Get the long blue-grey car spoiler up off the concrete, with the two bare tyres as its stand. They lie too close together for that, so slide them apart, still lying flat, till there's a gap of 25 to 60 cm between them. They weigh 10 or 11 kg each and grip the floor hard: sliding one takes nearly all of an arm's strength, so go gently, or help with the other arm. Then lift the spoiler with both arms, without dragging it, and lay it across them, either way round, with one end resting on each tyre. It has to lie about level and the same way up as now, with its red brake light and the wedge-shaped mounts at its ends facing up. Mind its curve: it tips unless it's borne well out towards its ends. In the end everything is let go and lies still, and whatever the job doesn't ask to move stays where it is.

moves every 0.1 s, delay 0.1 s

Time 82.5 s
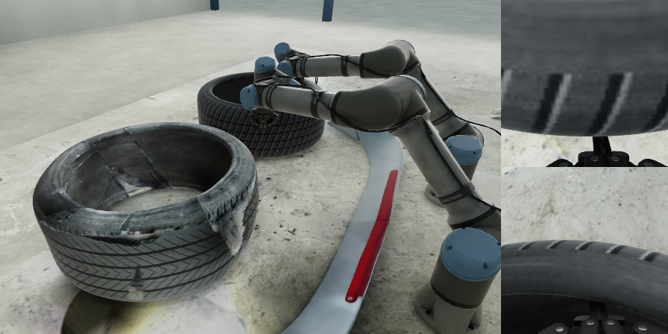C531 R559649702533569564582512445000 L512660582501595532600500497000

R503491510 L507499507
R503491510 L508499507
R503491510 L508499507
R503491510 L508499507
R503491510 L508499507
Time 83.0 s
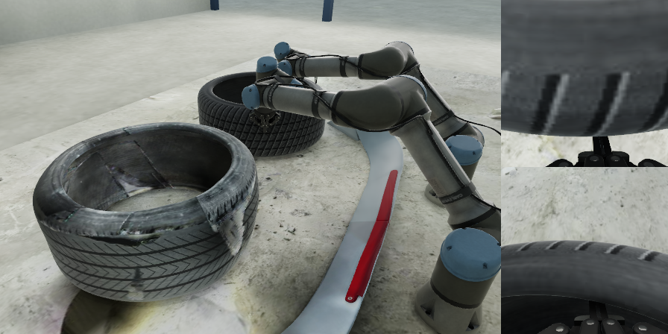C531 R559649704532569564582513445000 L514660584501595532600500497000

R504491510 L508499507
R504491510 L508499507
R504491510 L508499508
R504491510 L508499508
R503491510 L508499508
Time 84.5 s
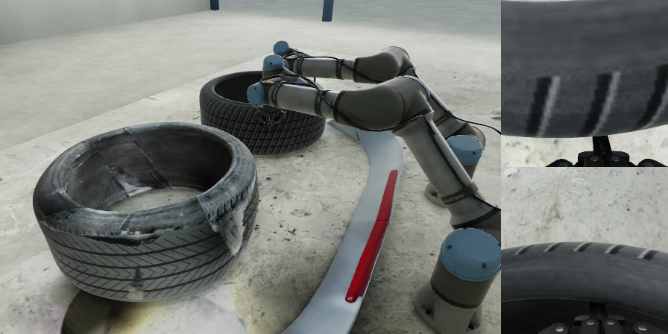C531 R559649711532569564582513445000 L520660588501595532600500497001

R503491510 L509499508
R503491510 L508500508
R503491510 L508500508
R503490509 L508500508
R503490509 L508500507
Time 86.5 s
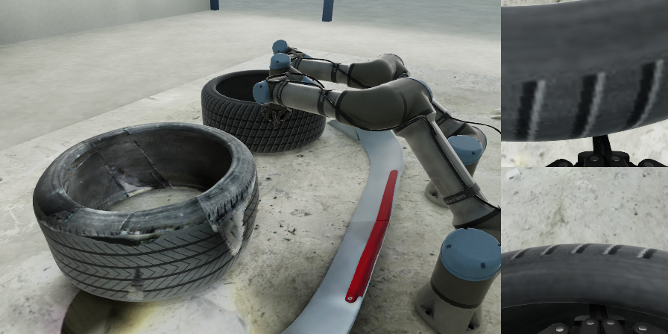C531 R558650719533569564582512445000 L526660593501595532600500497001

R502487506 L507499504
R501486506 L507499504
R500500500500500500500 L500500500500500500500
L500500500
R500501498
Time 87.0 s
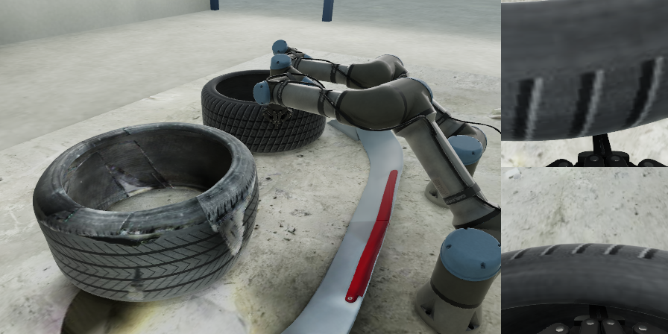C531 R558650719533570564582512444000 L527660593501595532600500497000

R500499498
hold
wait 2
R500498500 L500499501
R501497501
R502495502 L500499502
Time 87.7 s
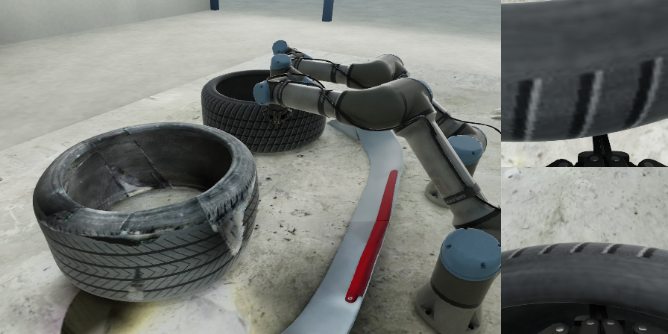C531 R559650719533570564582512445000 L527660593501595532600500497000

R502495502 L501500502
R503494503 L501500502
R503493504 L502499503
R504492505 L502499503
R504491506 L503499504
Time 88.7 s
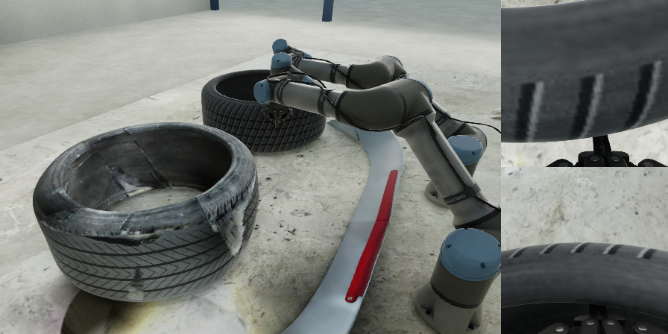C531 R558650720533571563583511445000 L527660594501595531600500497000

R504491509 L506500506
R504491507 L505500505
R504491507 L505500505
R504491507 L505500504
R504491508 L505500505
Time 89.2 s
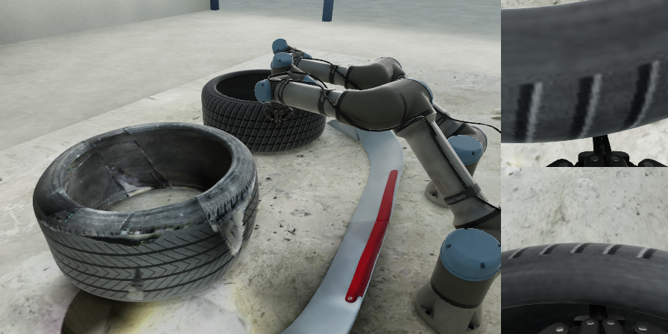C531 R558650721533571563583511445000 L528660595501595531600500497000

R504491506 L504500503
R504491506 L504500503
R503492506 L504500503
R503492506 L505499503
R503492506 L505499503
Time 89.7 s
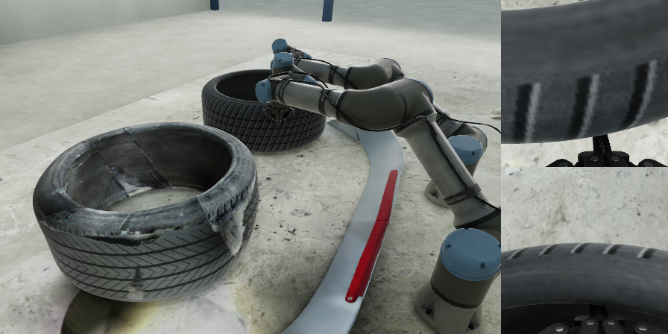C531 R558650722533571563583511445000 L529660596501595531600500497000

R503492505 L503499502
R502490506 L504499502
R503490506 L504499502
R502488507 L504499502
R500500500500500500500 L500500500
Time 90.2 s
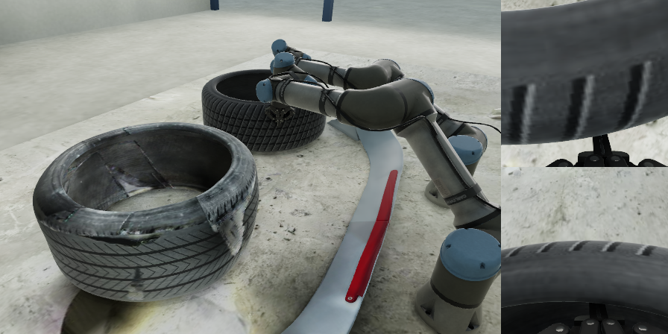C531 R558650722533571563583511445000 L530660596501595531600500497001

hold
R501502498 L499499499
L499498498
L499498498
L499498499
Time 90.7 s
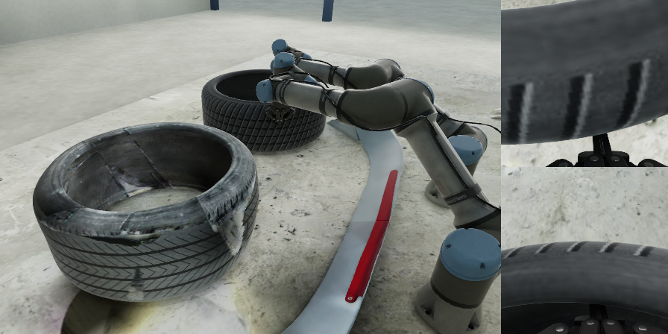C531 R558650722533571563583511445000 L530660596501595531600500497000

hold
hold
R497500493 L501499490
R495500486 L503499481
R491500474 L505498463500499500500
R489499468 L506496454500497499500
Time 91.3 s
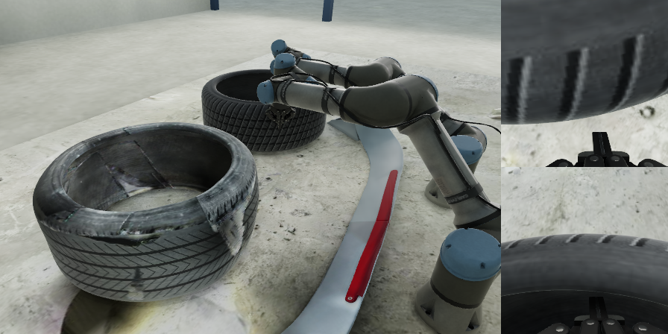C531 R557650718533571563583511445000 L531660591501595532600500497000

R489489461500499501500 L506491438501493497500
R490479459 L505486432501489496500
R497463467500498502500 L504482425501486495500
R502455476500497502500 L504481426501486495500
R510449484500495503500 L504482425502486494500
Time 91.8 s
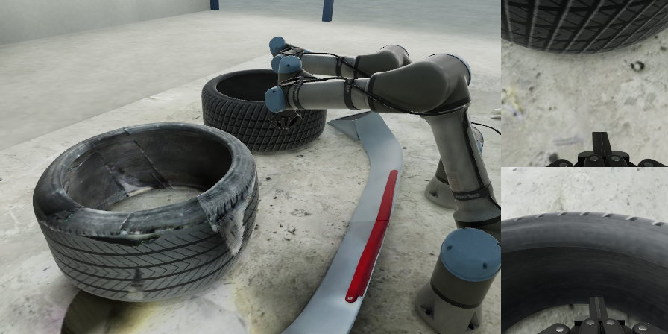C531 R554640702530571564584512447000 L533654559501594533599494513000

R512449483499495503500 L504482426502486494500
R521455481499493504500 L503482425502485494500
R529461478499491505500 L503482425502486494500
R541475477500488507514 L504483425501486494500
R545482477500487508505 L504483425501486494500
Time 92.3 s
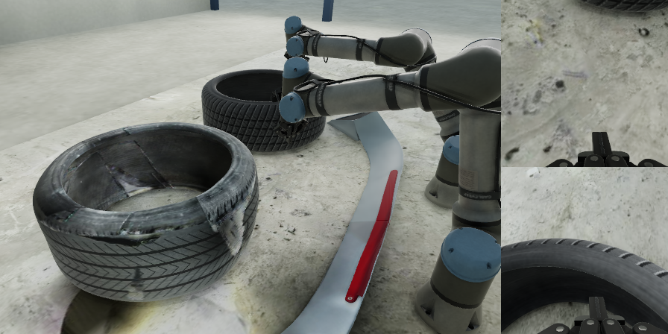C531 R562622694519573565588517456001 L534646529502593536594485532000

R549493478499486508507 L504483425501485494500
R550496478499486508500 L504483424502485494500
R551500479499486508507 L504483425502486494500
R550500478500486508500 L504484425502486495500
R550500479499486508506 L503485425502486495500
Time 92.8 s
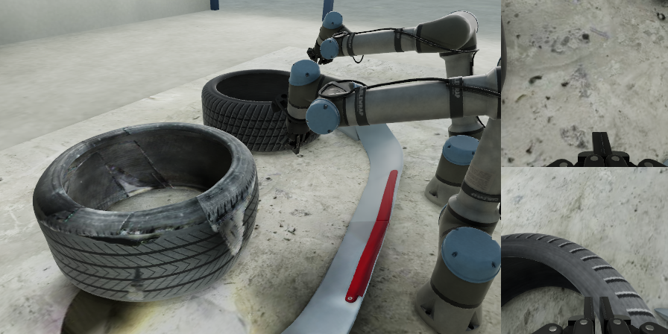C531 R583619684495575566593528475010 L536638495502592539582476551000

R550500478499486508500 L502486425502486495500
R551500479499487508506 L500487425503487495514
R550500478500487508500 L499488424504488496500
R550501478499486508507 L497490424505488496506
R550502477499486508500 L496490424505488497494
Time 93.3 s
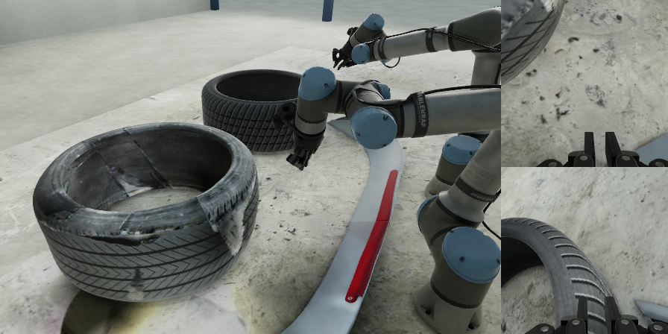C531 R605619674472573562591540495019 L536632461500590543568468566014

R550503477499485509508 L494492424506489497500
R549504477499486509505 L493493425506489498500
R549505476499485509509 L491496424507490498510
R549506475499485509500 L489496425508490499510
R549507475500484509509 L488497424509491500515
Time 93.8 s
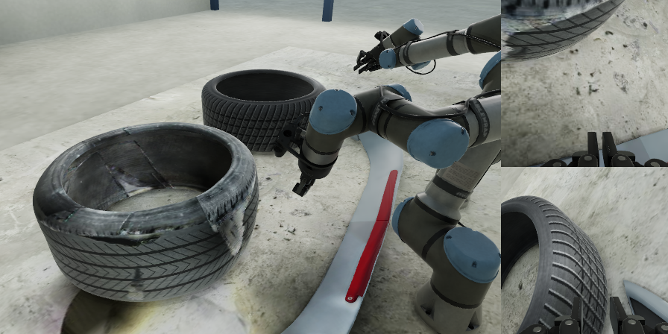C531 R627620663448569551584552514029 L533629427495586551555459573013

R549508475500484509506 L486498425509491501507
R548510474499484509511 L486499425509491501513
R548511474499484510507 L485499425509491501507
R547513474498484510512 L485499424510491501513
R547514474499483510506 L484500424510492501507
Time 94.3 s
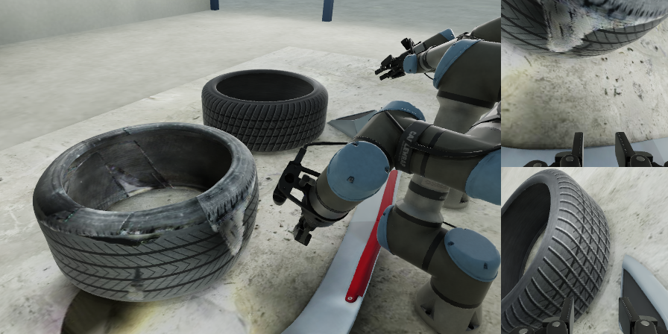C531 R651624650426558533567565535043 L526628390485577563544449573031

R546517474499483510512 L484500424510492501513
R546518475499484510506 L485500425509492501508
R543524476499485509510 L485500425509491502514
R541528477499485509505 L485500424510491502508
R535537480500486508507 L485504425510491501513
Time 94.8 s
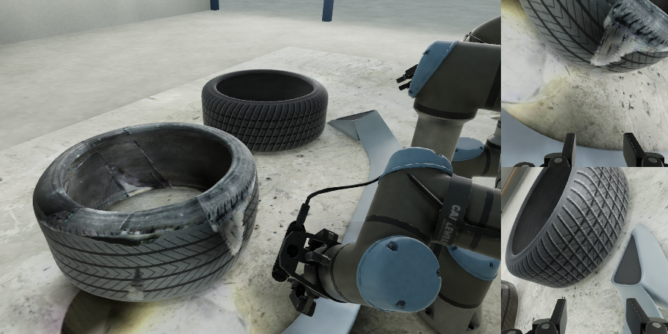C531 R669631639413548514548574547057 L520627359476567570537440571048

R531541482499488508500 L486508425510491501506
R524548486499490506500 L490523431510491501510
R520550488499492505500 L493535434510491502505
R515554491500493504500 L498553447510492501506
R512555492500494504500 L501561455509493501500
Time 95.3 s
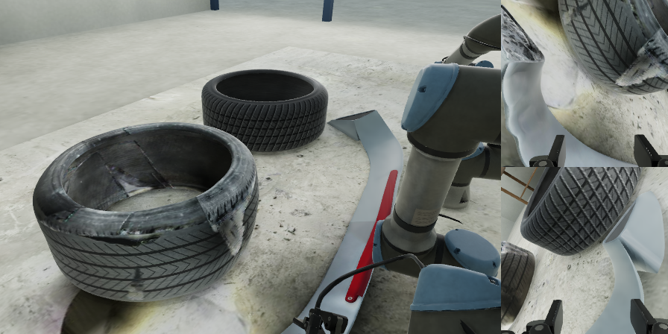C531 R681651632408539498532578554062 L515636328464556575529430566062

R507556493499495504500 L505570468508494501500
R504555492499495503500 L507572472507494501500
R492546493499496502500 L502566487506495501500
R483537493500497501500 L496557498505496500500
R476523495 L489540514503498500500
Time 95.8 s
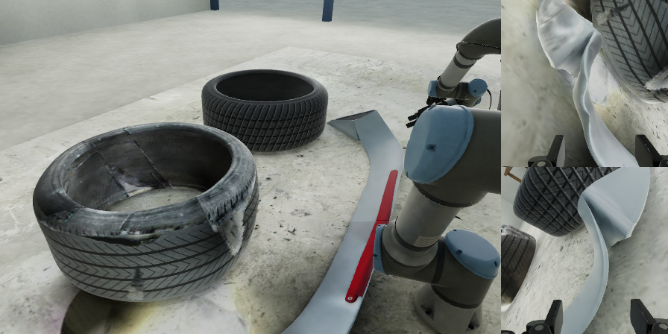C531 R682673629407534491524580556062 L516665315456547577524424560064

R479516496 L487528519
R484508498 L490515519
R489506498 L493510513
R495504499 L497505507
R498503500 L498502504
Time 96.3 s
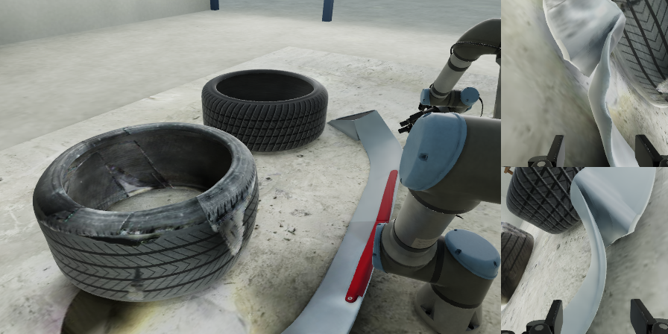C531 R674678627407534490523579556062 L512675321455545577524423559064

hold
hold
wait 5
R494500503 L499501505
R489499506 L498502510
R481501506499499501500 L495505517
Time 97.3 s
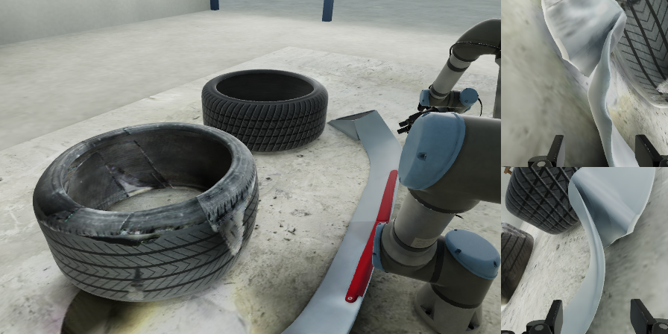C531 R673679628407534490523580556062 L512676323455545577524423559064

R478503505 L493506520500499500500
R474507502 L491509523
R474508500 L490510522
R476509497 L489511520
R478508497 L489510518
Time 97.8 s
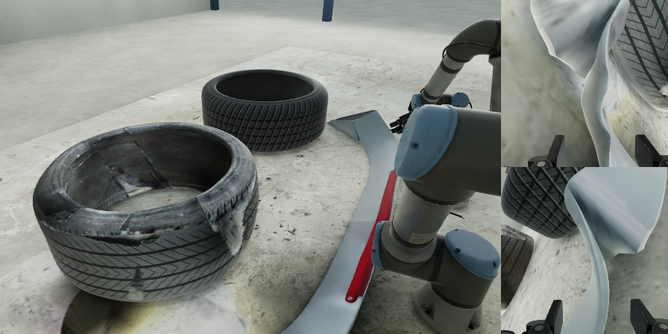C531 R662681630406533489522580555062 L508679332455545577523423559064

R482507497500500500494 L491508515500500500493
R485505497500500500494 L493507512500500500493
R490504498500500500484 L495505508500500500483
R493503498500500500490 L496504506500500500489
R496502499500500500480 L498503504500500500479
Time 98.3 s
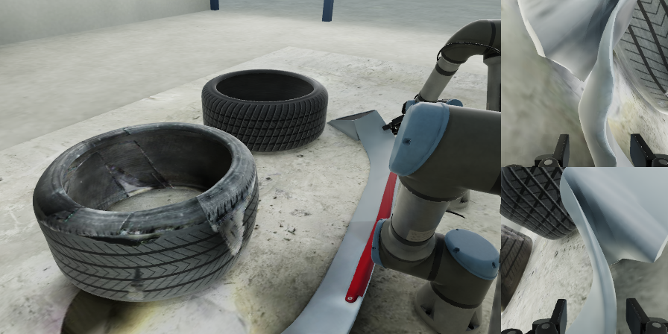C531 R655683629406533489522580556050 L505682338455545577523423559051

R497501498500500500490 L499502503500500500489
R497501499499500500480 L499502503500500500479
R497502499499500500489 L498502503500500500490
R498501499500500500478 L499501502500500500478
R500499500500500500488 L500499501501500500486
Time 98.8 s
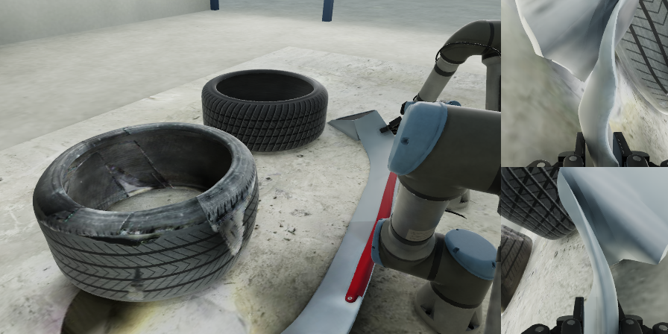C531 R654684629406533489522580555024 L504683339455546577523423559027

R500498499500500500477 L500498501501500500473
R500498499500500500479 L500498501501500500473
R500498499501500500479 L500499500500500499473
R500498499500500500479
R500498500
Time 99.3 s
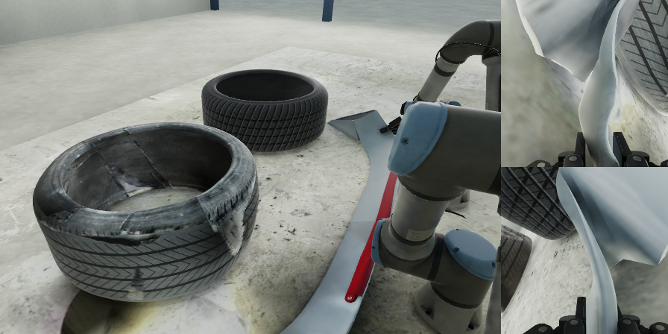C531 R654684629406533489522580555021 L504683339454545577523423559027

R500498500
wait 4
R500496500 L500496501
R500494500 L500494501
R500488500 L501487501
R500485500 L501483501
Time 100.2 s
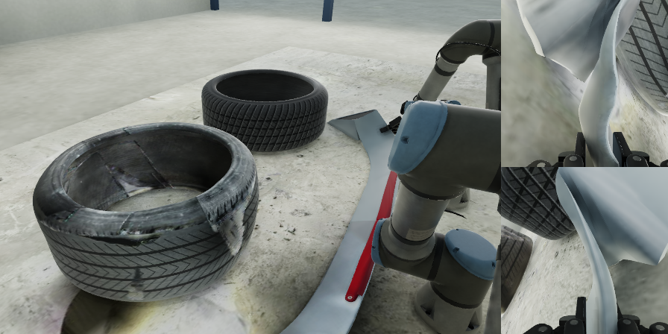C531 R654683629406533489522581555021 L504682339455546577522423559027

R500478500 L501475501500500501490
R500474500501500501490 L501470501
R500465499 L501460501
R500460499501500502490 L502455501500501501490
R500452500 L502446501500500502490
